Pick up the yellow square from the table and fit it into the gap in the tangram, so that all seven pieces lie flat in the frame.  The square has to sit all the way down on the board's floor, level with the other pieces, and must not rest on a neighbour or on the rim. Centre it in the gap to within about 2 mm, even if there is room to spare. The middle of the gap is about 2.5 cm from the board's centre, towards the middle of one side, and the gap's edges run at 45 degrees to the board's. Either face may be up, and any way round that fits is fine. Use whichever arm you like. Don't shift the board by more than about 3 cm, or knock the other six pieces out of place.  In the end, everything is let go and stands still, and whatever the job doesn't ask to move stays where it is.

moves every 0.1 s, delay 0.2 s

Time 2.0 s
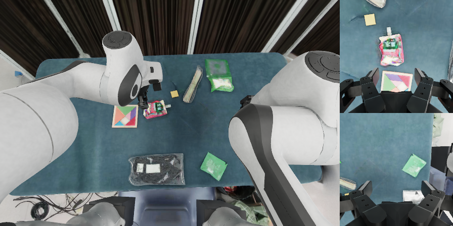C569 R565639288499600499500499400085e564553170 L486668329509600501512500401061e447547231

L533535535500496499500
L534536535500496499500
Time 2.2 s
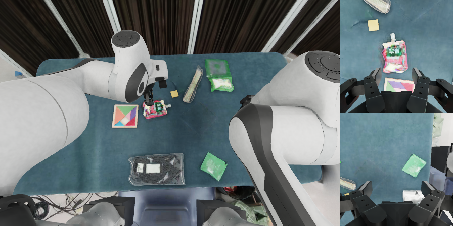C569 R565639288499600499500499400085e564553170 L491672333509600501514499401054e448549237

L533536534500496500500
L533538533500496500493
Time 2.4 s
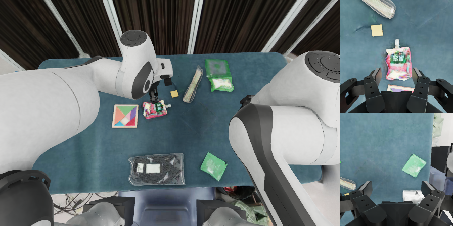C569 R565639288499600499500499400085e564553170 L495676337510599501516499401054e450552244

L532539533500496500493
L530539533501496499493
